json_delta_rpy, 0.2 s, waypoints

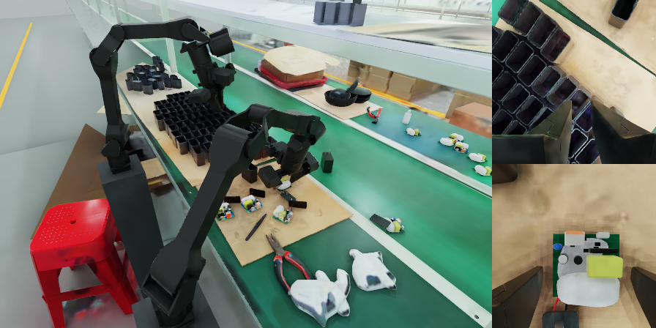R 427 -82 19, 1 31 -95, 100 1 1, 63. L 329 153 212, 26 -13 -96, -81 -57 -14, 14. Camera -23 -642 568, 41 72 -56, 87 -50 -1

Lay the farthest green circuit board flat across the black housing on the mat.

{"right": {"position": {"x": -0.3, "y": -0.5, "z": -1.1}, "rotation": {"roll": -0.3, "pitch": 0.2, "yaw": 0.0}, "grip": 0.24}, "left": {"grip": 0.17}}
